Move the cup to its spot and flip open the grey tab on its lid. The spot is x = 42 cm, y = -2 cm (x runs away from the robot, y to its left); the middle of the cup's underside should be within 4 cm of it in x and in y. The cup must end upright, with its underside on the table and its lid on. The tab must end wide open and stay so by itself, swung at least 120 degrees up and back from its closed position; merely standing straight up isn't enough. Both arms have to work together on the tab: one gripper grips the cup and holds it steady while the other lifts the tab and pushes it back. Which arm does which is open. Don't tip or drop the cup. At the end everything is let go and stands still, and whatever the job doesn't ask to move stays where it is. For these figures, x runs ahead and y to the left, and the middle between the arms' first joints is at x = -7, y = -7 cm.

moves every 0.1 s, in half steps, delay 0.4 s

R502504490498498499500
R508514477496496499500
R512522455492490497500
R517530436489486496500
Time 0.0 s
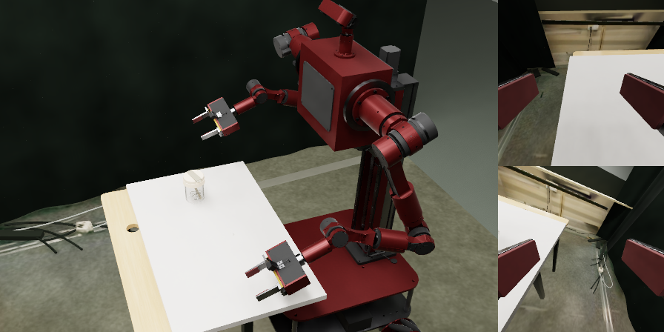C534 R449783735412534467457470585092e573783805 L504799533412538470468501595092e641793579

R521538412484482496500
R526546394480478497500
R528546389480476497500
R529548387480476497500
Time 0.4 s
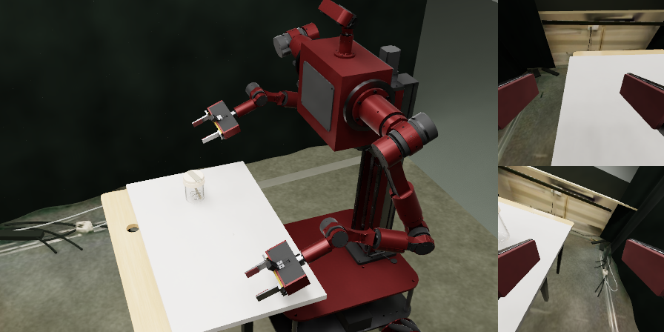C534 R450785729413532462453473584092e572784805 L504799533412538470468501595092e641793579

R526546388480476497500
R525544392481478495500
R522538410484482496500
R520532427488484498500
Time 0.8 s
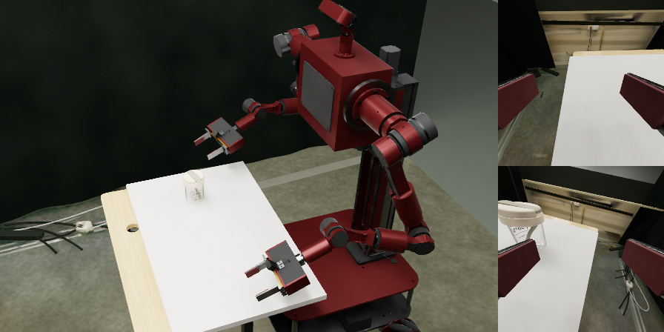C534 R456794703423525441437487577092e565787803 L504799533412538470468501595092e641793579

R513522452492488497500
R508516471494494498500
R507512488
R506510496
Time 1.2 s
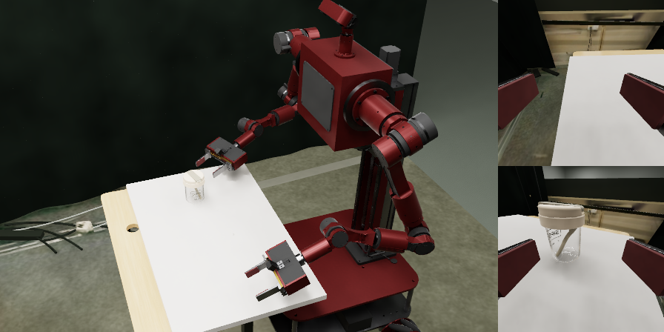C534 R459801685432518429427496569092e556789802 L504799533412538470468501595092e641793579

R505508498
R504508499
R504508499
R505508498
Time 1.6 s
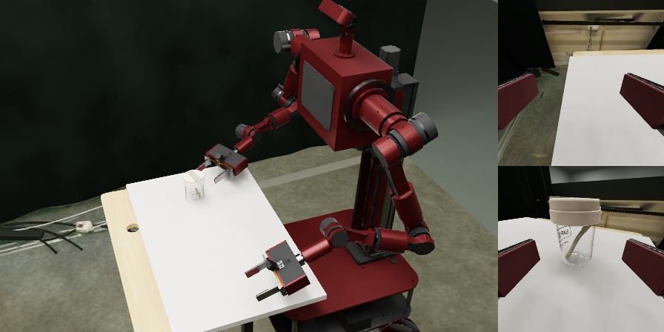C534 R460803680435516426425498566092e551790801 L504799533412538470468501595092e641793579

R503504499
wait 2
R496504492
R490508486
R481512472
R471518457
R467516452
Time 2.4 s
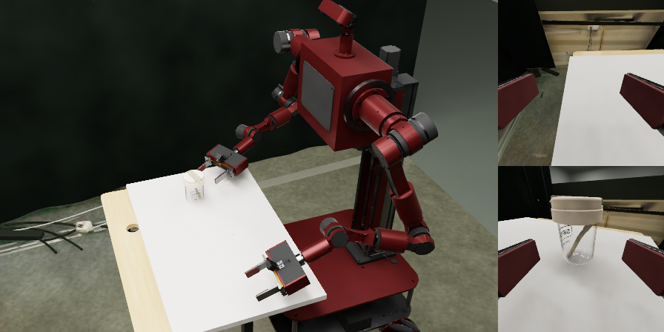C534 R461804679435516426425499566092e551790800 L504799533412538470468501595092e641793579

R464512453
R469508463
R476504472
R484504479
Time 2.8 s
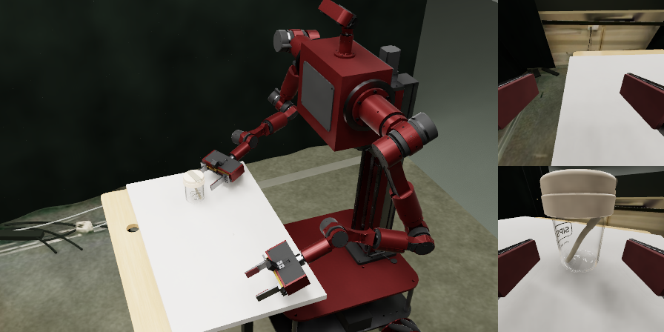C534 R456807672435517426425500566092e546793794 L504799533412538470468501595092e641793579

R487502484
R492500493500500500460
R499500497500500500460
R500502500500500500460
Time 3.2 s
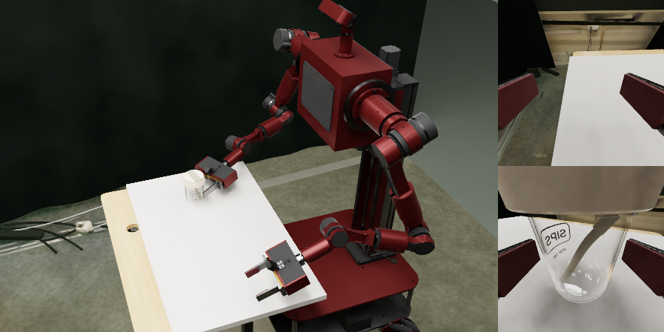C534 R450809665435517426425500566092e540795787 L504799533412538470468501595092e641793579

R500500500500500500460
R500500500502500501460
hold
hold
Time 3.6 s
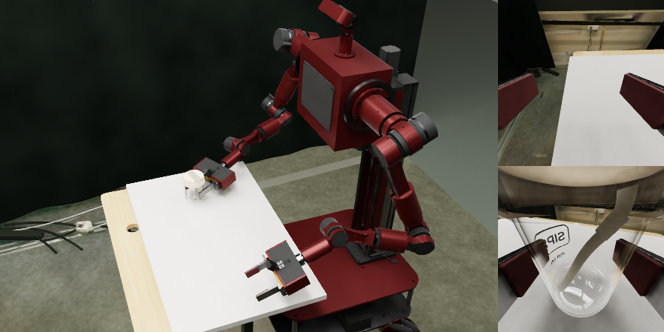C534 R449809663435516426425500566071e539795785 L504799533412538470468501595092e641793579

hold
hold
R501490498 L496500511500506500460
R502482494 L492500521500512500460
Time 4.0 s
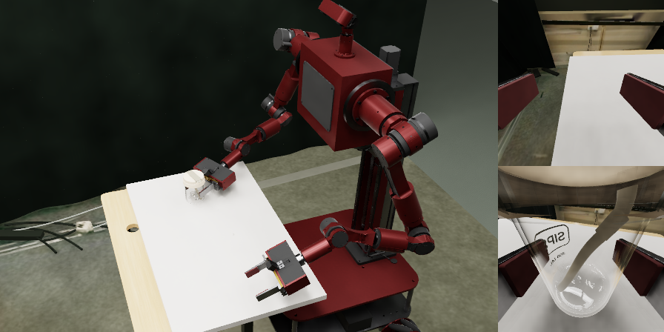C534 R449809663435517426425500566071e539795785 L504799533412538470468501595092e641793578

R510476472 L484500545500524500460
R518472451 L476502566500536500460
R529482427 L472502581502546501466
R537496409 L471502592501550503480
R540498402 L469502591499552502500
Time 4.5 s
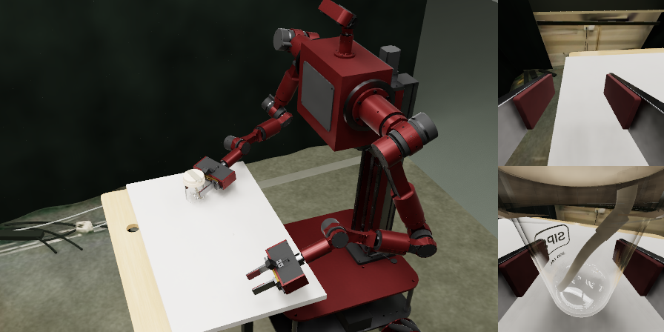C534 R449806661435518426425499566071e541796780 L502799538410537478477501597033e643792569

R539496399 L469502591500552500500
R539496399 L469500591499552502500
R540496397 L469500591499552502500
R536500409 L469500591500550500500
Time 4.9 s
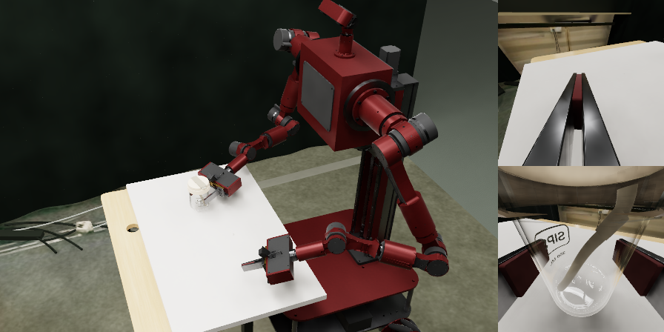C534 R456805646435518426425499566071e547797766 L497800555407536509509500600000e642787546

R534500419 L467498586499550502500
R520514450 L466498588499550502500
R510526474 L463490591499544504500
R503518491 L474490548501528504500
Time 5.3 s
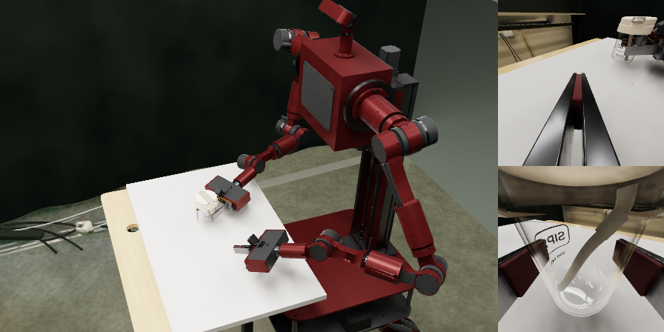C534 R465805622435518426425499566071e556795744 L490800579420536548552499586000e620770513

R501510496 L476494538503520499500e454516526
R501510498 L469498557506522496500e464560559
R500506500 L475490570509520499500e468560559
L482484555509510499500e481546546
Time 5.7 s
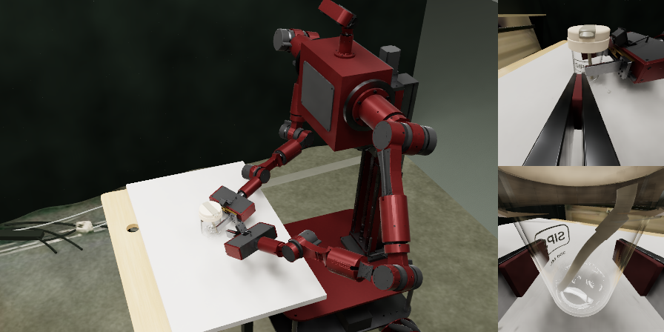C534 R467809615435517426425499566071e558793736 L483800595437535569575503567000e592756500

L492494521
L499500504
hold
hold
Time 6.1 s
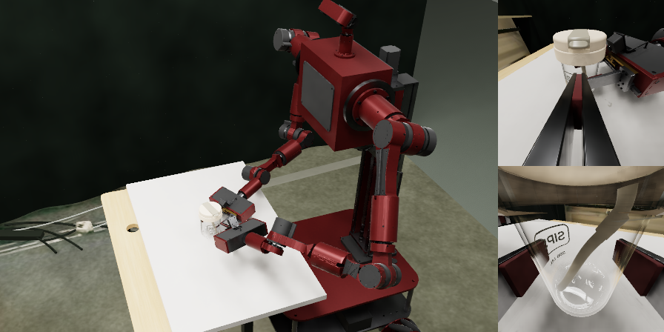C534 R467809615435516426425499566071e558793736 L478800604445534576581500559000e586761506

L499500502
L497498503
L495498502e511528523
L494498504e515536529
L496500505
L496498505
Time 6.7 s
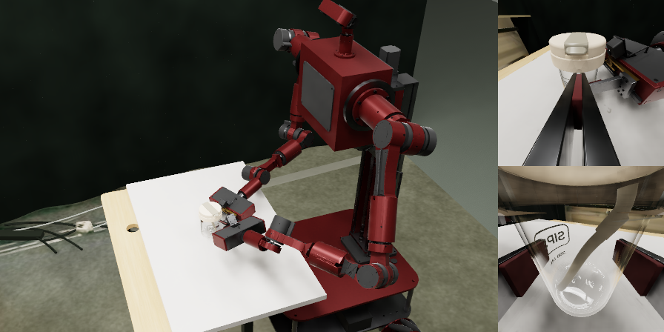C534 R467809615435516426425500566071e558793736 L478800605445534576581500559000e586764509

L496498505
L496498505e506520519
L496500505e509524522
L497502508
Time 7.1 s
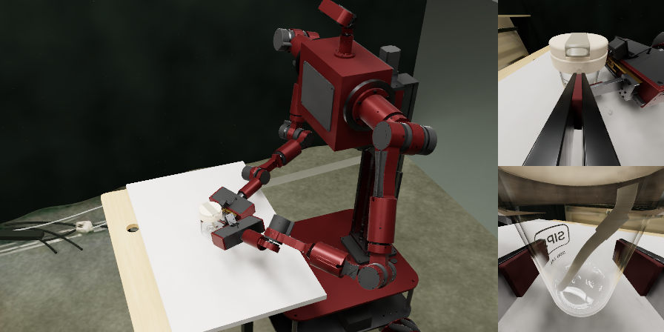C534 R467809615435516426425500566071e558793736 L477800606445535576581500559000e587767512

L496500505
L496500505
L496500505
L496500505e502512513
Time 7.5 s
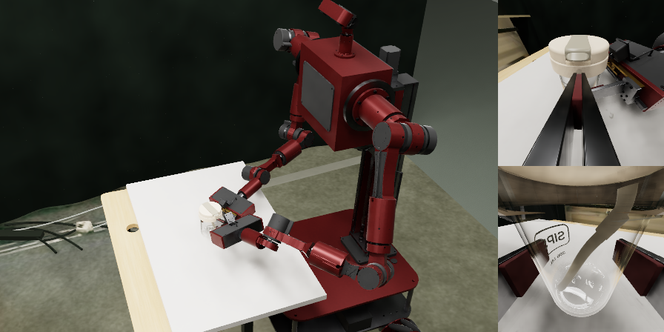C534 R467809615435516426425500566071e558793736 L476799607445534576581501559000e587770515

L500500500
L500500500
hold
hold
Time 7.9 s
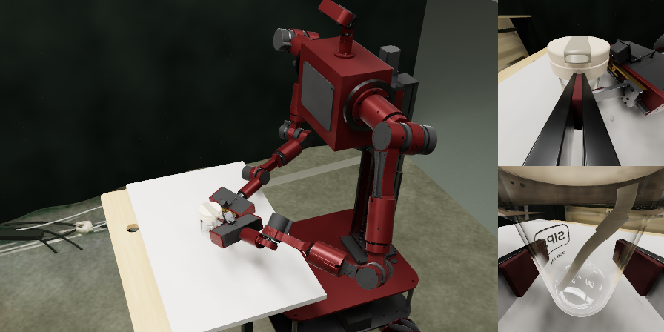C534 R467809615435516426425500566071e558793736 L475799607445535576581501559000e587771516

L502492501
L503484499
L500478500
L499474502
L499472502
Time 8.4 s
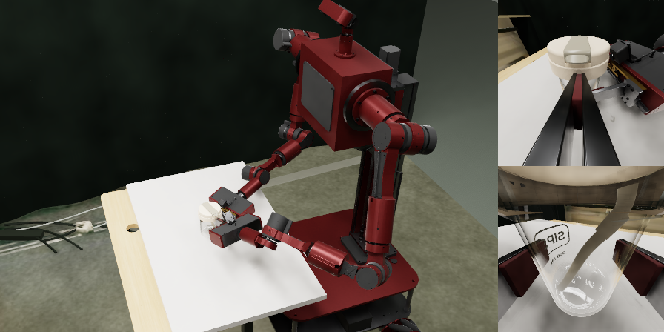C534 R467809615435516426425499566071e558793736 L475799607445535576581500559000e587771517

L497470503
L488462515e486506514
L483458524e477510523
L474460535
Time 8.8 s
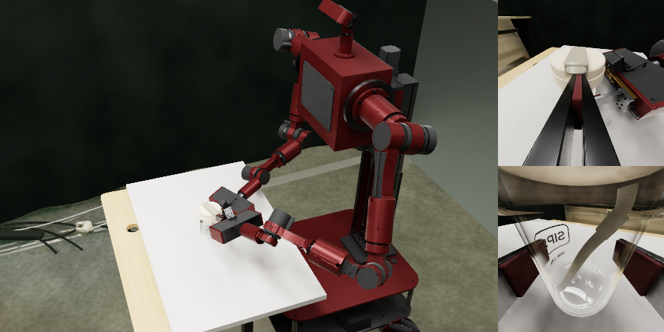C534 R467809615435516426425499566071e558793736 L476794608445534576581500559000e586771517

L467462543
L464468551
L461478554
L460492556
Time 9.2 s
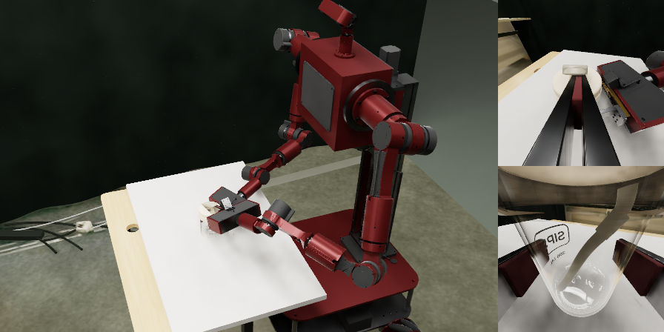C534 R467809615435516426425499566071e558793736 L472785612445535576581500559000e581772520

L460502556e461518565
L464514551e470520564
L468520546
L478516532
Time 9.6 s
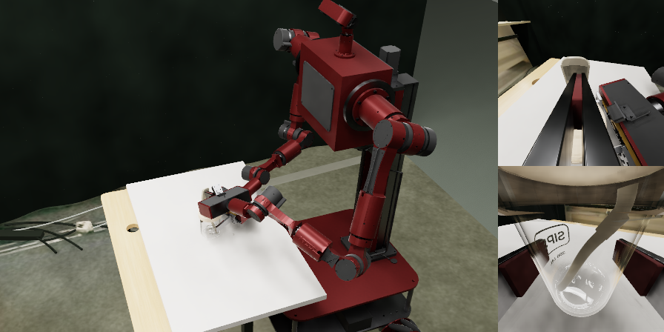C534 R467809615435516426425499566071e558793736 L465781622445535576581500559000e573773528

L486510520
L492504510
Le500506511
hold
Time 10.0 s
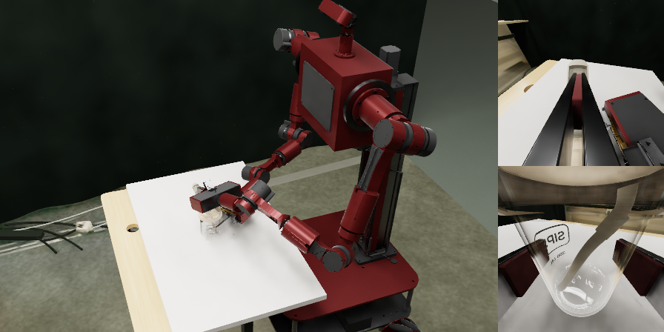C534 R467809615435516426425499566071e558793736 L458785633445535576581500559000e566776539

hold
hold
hold
R500500500500500500522 L505496491
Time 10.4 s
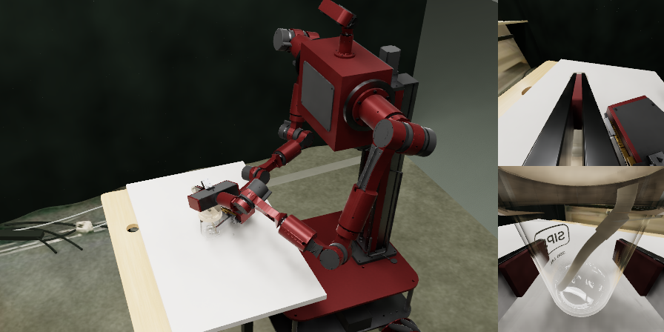C534 R467809615435516426425499566071e558793736 L456785634445534576581500559000e565777542

R500500500500500500522 L512492485
R500500500500500500512 L525486467500500500540
L535482451500500500540
R505498508 L549488429500500500540
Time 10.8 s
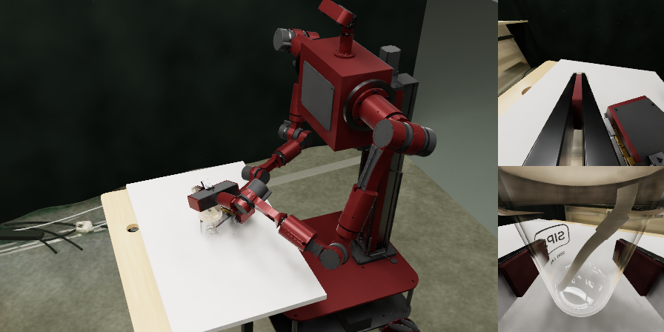C534 R467809615435516426425499566075e558793736 L456785634445534576581500559000e566777541

R513496516 L561492414500500500540
R531492533 L565496409500500500534
R543490550 L565498409500500500515
R548490556 L555500424e569482446
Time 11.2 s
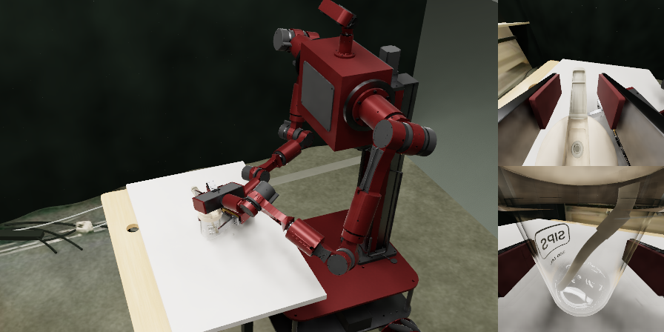C534 R468809615435517426425499566093e559793738 L464781623445534576581501559058e573775531

R548490556 L544502437e557486461
R534494540 L530502460
R521500525 L517500476
R509500510 L507498488
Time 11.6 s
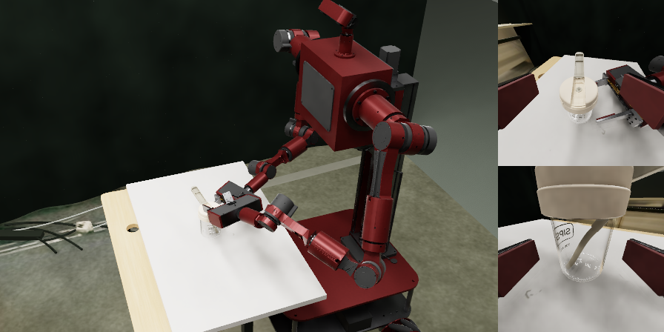C534 R474807623435516426425499566093e566793743 L476780606444534576581501559091e586771518

L501500496
hold
hold
hold
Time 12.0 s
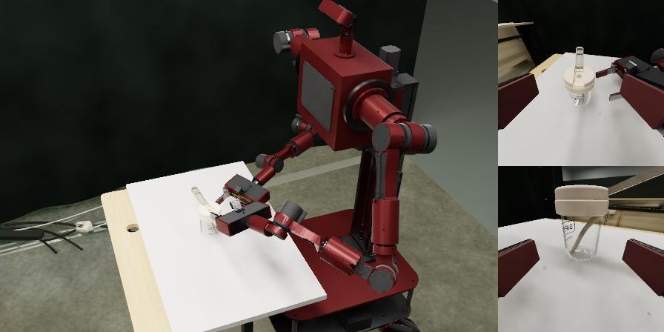C534 R481806630435517426425499566093e573793751 L482780599445534576581501559091e594769512

hold
hold
hold
hold
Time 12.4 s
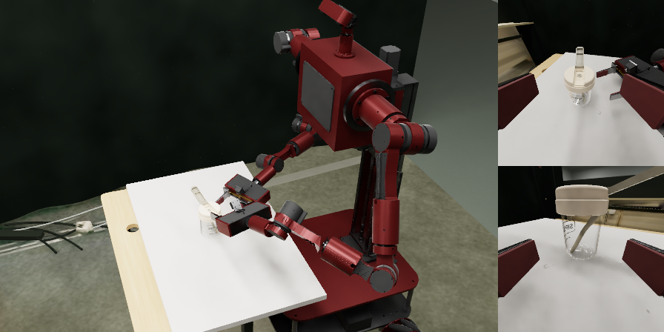C534 R481806630435517426425499566093e573793751 L482780599445534576581501559091e594769512

hold
hold
hold
hold
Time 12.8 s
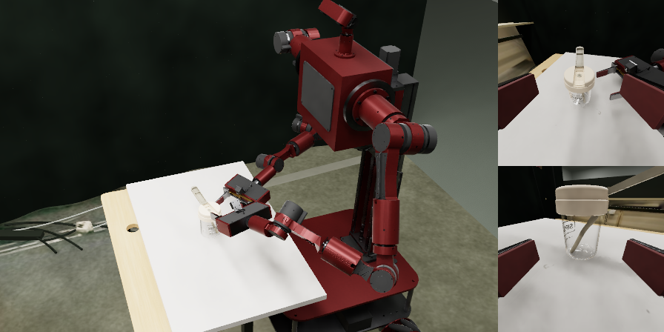C534 R481806630435517426425499566093e573793751 L482780599445534576581501559091e594769512

hold
hold
hold
hold
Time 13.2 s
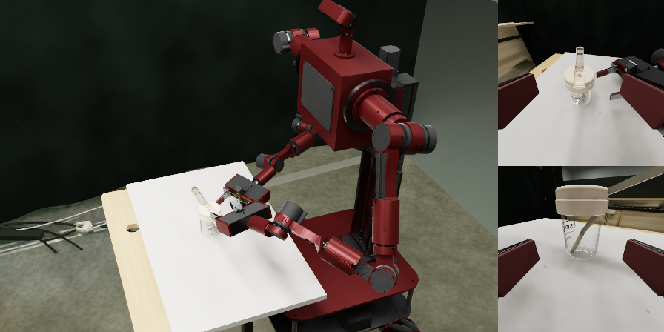C534 R481806630435517426425499566093e573793751 L482780599445534576581501559091e594769512

done
